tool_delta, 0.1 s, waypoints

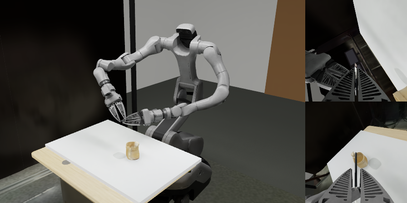R -178 669 1536, 45 64 -63, -87 47 -15, 24. L -168 702 1580, -92 1 -39, 20 88 -44, 6. Base. Camera 847, 0 34 94, 100 0 0

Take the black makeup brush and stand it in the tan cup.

R501499497499500498516 L500499500499500499494 B500500500
